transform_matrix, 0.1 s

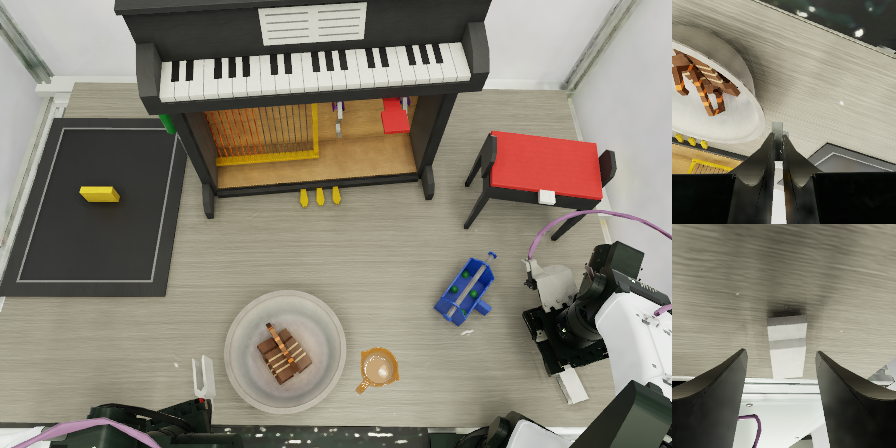R 139 -430 36, -1 -10 -99, 27 -96 9, 54. L 63 126 125, 17 -17 -97, -26 94 -21, 8. Camera 12 -44 826, 43 -2 -90, 0 -100 2
right matrix: 0.964 0.266 -0.014 0.139 0.263 -0.960 -0.100 -0.430 -0.040 0.093 -0.995 0.036; gripper: 0.054
left matrix: -0.951 -0.259 0.169 0.063 -0.288 0.942 -0.174 0.126 -0.114 -0.214 -0.970 0.125; gripper: 0.008

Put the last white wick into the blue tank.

right matrix: 0.959 0.270 -0.089 0.146 0.266 -0.962 -0.064 -0.435 -0.103 0.037 -0.994 0.026
left matrix: -0.885 -0.444 0.138 0.069 -0.464 0.820 -0.336 0.093 0.036 -0.362 -0.932 0.151; gripper: 0.000
